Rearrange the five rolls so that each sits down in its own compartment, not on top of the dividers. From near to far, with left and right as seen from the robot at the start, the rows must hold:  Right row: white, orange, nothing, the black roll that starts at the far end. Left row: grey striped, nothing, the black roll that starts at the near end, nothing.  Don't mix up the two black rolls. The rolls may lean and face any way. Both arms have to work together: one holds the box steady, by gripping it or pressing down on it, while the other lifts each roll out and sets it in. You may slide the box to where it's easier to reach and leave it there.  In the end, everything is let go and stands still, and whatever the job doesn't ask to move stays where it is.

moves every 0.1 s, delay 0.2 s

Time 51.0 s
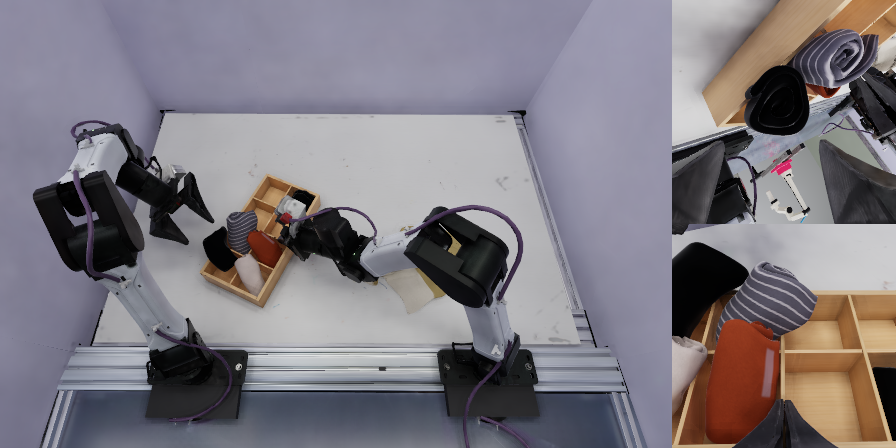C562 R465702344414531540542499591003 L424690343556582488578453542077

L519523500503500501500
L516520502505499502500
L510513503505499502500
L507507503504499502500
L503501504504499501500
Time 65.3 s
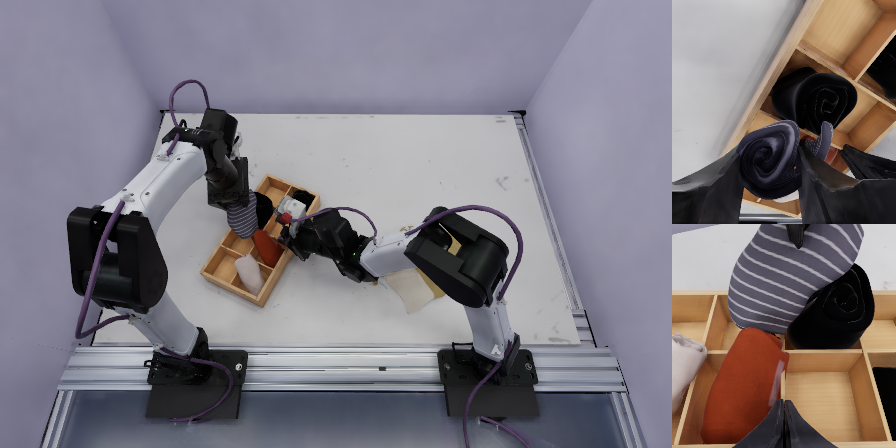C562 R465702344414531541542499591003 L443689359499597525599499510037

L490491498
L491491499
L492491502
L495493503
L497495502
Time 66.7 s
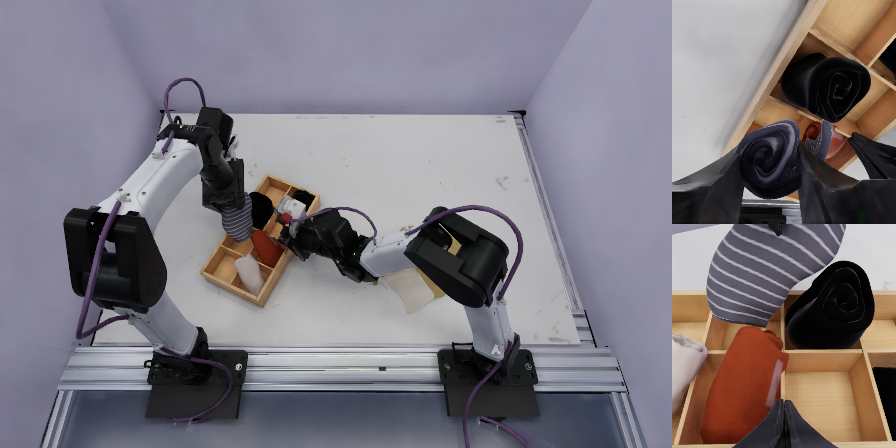C562 R465702344414531541542499591003 L441688357498597522599500511037

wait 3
L494500488
L487499474
L487500474
L484502466
L485506465
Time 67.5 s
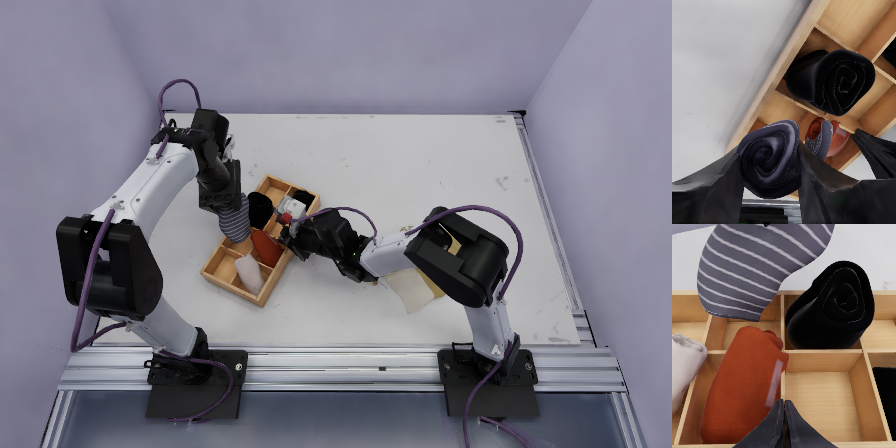C562 R465702344414531541542499591003 L438685353497597525599500512036

L487512464495502500490
L491520469496502500490
L496528476496502499490
L501540479496502499490
L503544485496501499490
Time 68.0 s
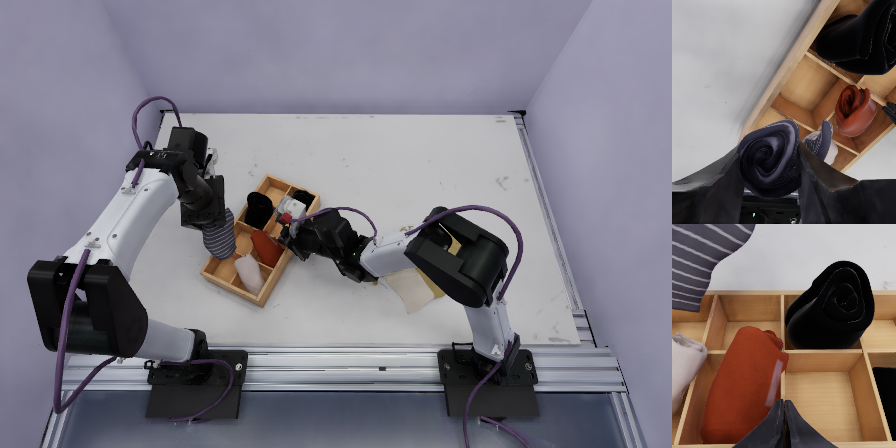C562 R465702344414531541542499591003 L433687342496596526599501512036

L505539492
L506534495
L505524498
L505517498
L505510499
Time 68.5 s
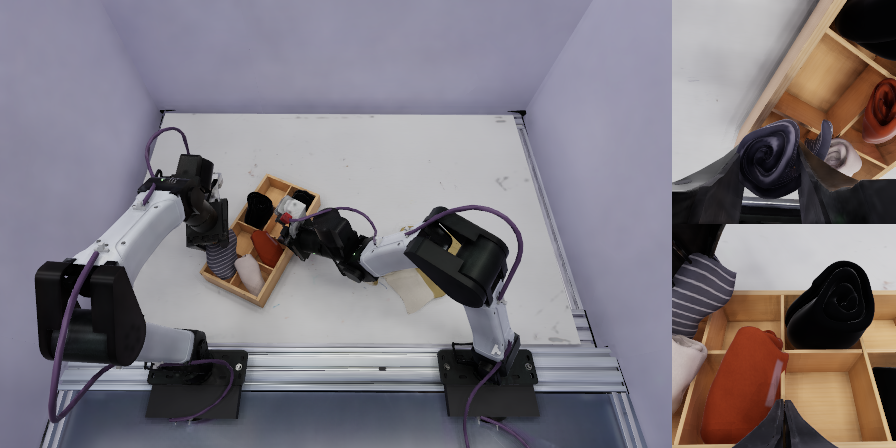C562 R465702344414531541542499591003 L432699337496597523599502512036

L504509498
L504509495498501499521
L504509494497501499521
L504509493497501499520
L504506495
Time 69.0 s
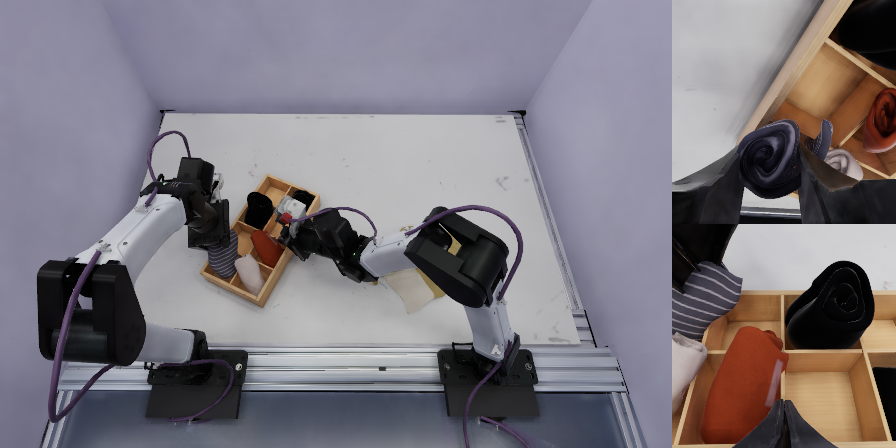C562 R465702344414531541542499591003 L432700338496597525599501512054

L503505497
L502503499
L501502499
L501489499
L501475499
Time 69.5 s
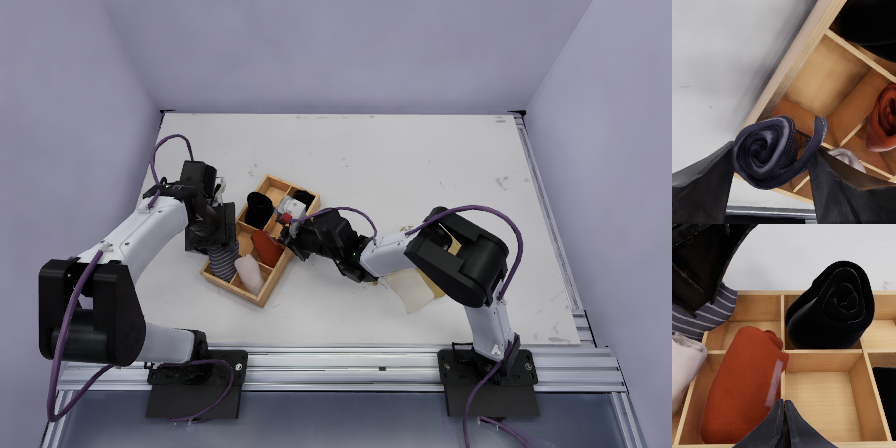C562 R465702344414531541542499591003 L433701338496597524599501511056

L500460499501500500530
L500447502505500500530
L500450500506500500522
R500500500500500500514 L500451496512500501500
R500500500500500500511 L499452494516500502500
R500500500500500500509 L499450495520500503500
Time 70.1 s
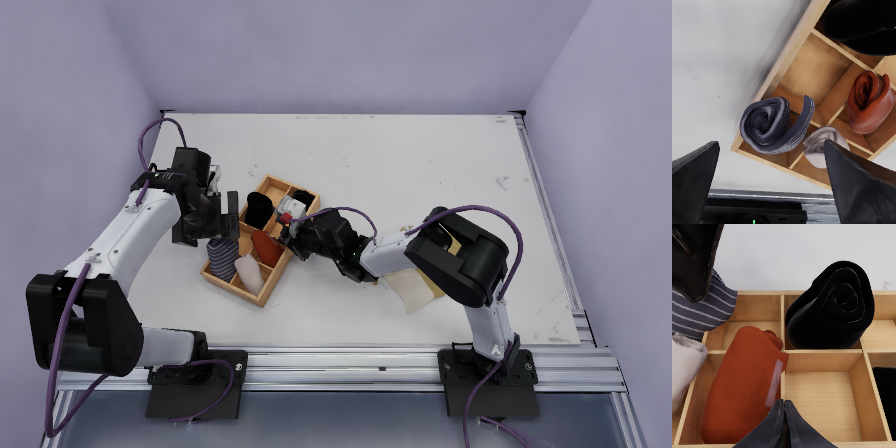C562 R465702344414531541542499591004 L433689339497596529599500511085

L497448497523499504500
R497489501 L495464498516498504500
R494477502 L494478500509498503500
R498466500 L494490501503497503500
R504454498 L495494501502498502500
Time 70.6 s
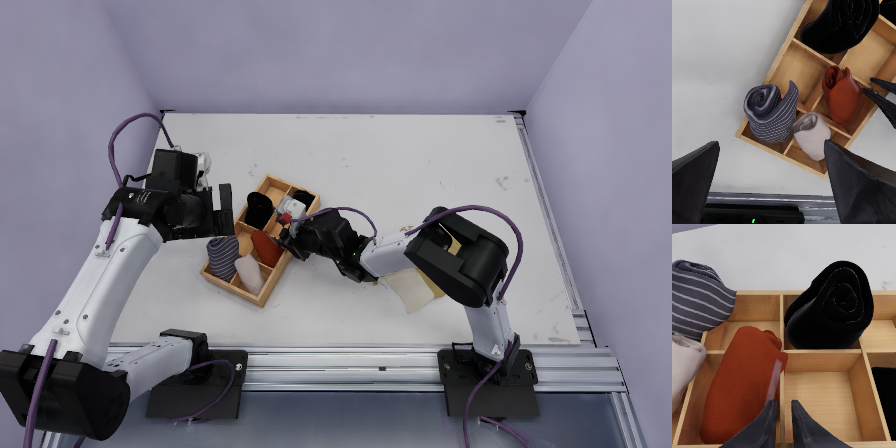C562 R465702344414532541543499590014 L435674337497587550600499509085

R513445494502500503540 L495494501502498502500
R517439494504500506540 L495494501
R517438494506500509540 L496494501
R512442498507500510535 L497494501
R508448500507500511530 L498494501
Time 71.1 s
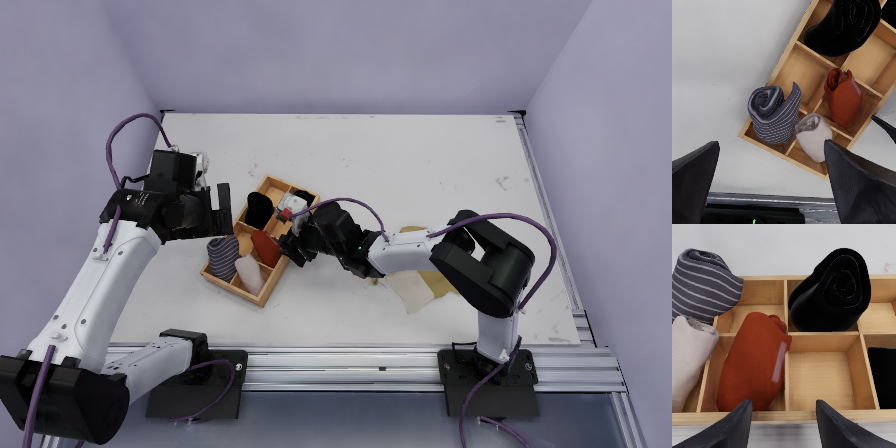C562 R472696340417542538542501591055 L434674337495587550599500510085

R507452502507500511517 L499494502
R506454503507500511500 L499494502
R505453504507501511500 L500496501
R503451507508501512500 L500498500
R502452507508501512500
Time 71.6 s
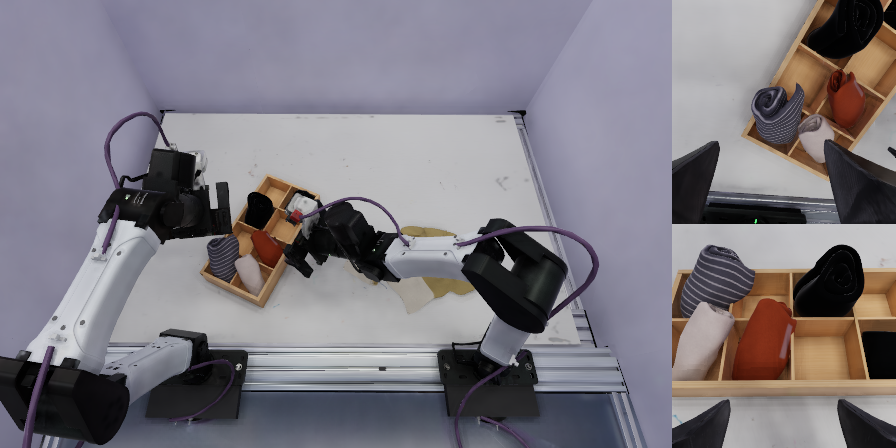C562 R477692336418543537542501591085 L433673337494586551599500511085

R502454508508501512500
R502455508508501512500
R501456508508501512500
R498457509508501512500
R496457510508501512500
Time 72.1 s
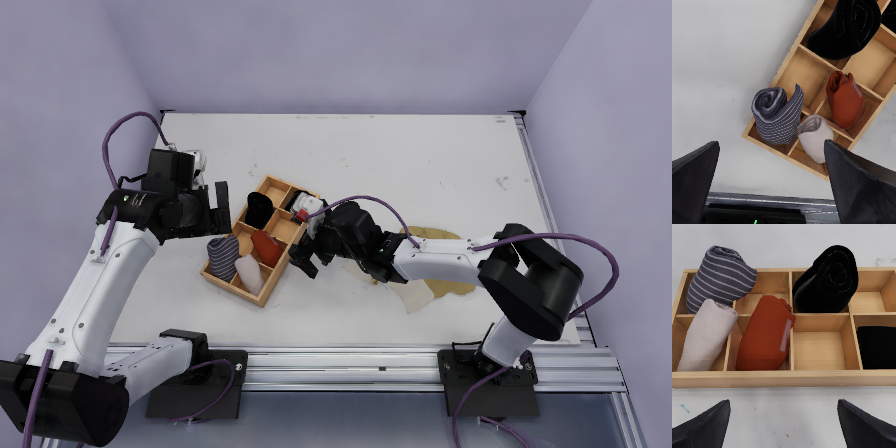C562 R480690335418543537542502591085 L433673337494586551599500511085

R495458510508501512500
R495458511508501512500
R494458511508501513500
R494460510508500512500
R493468509507500510500
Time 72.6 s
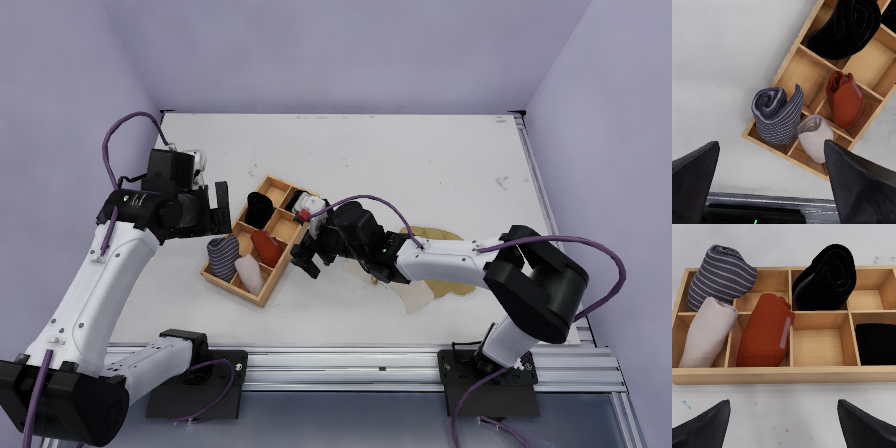C562 R480688335417542538542501591085 L433673337494586551599500511085

R493479506505500508500
R494487504504500505500
R495492503503500504500
R497495502
R498499501
